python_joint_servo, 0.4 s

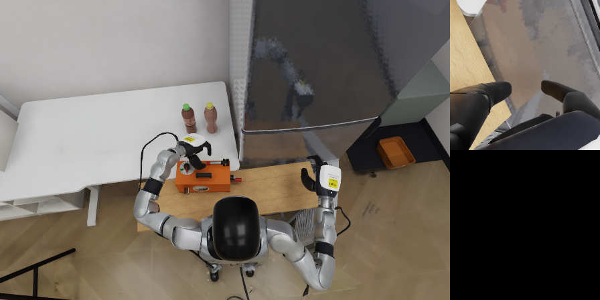R joints 48 -41 -33 -22 -13 -15 -13, 283 -313 221, 77 38 -51, 63 -35 69, 39, tips -19 97 190, -20 149 198, -18 101 111, -37 101 107, -57 105 101. L joints -35 60 -26 2 7 -5 -44, 350 100 156, -21 -47 -86, 92 -39 -1, 46, tips 10 92 193, 11 153 198, 12 102 112, 31 108 109, 50 113 101. Camera -112 24 1120, 46 -1 -89, -3 -100 -1
right.servo_j([0.835, -0.719, -0.580, -0.376, -0.230, -0.254, -0.226])
right.gripper.move(0.039)
right.move_thumb(-0.019, 0.097, 0.190)
right.move_index(-0.020, 0.149, 0.198)
right.move_middle(-0.018, 0.101, 0.111)
right.move_ring(-0.037, 0.101, 0.107)
right.move_little(-0.057, 0.105, 0.101)
left.servo_j([-0.607, 1.053, -0.462, 0.028, 0.124, -0.092, -0.770])
left.gripper.move(0.046)
left.move_thumb(0.010, 0.092, 0.193)
left.move_index(0.011, 0.153, 0.198)
left.move_middle(0.012, 0.102, 0.112)
left.move_ring(0.031, 0.108, 0.109)
left.move_little(0.050, 0.113, 0.101)

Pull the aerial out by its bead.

right.gripper.move(0.046)
right.move_thumb(-0.019, 0.097, 0.189)
right.move_ring(-0.038, 0.101, 0.107)
left.servo_j([-0.586, 1.026, -0.480, 0.047, 0.141, -0.118, -0.740])
left.gripper.move(0.032)
left.move_thumb(0.010, 0.095, 0.192)
left.move_index(0.012, 0.147, 0.196)
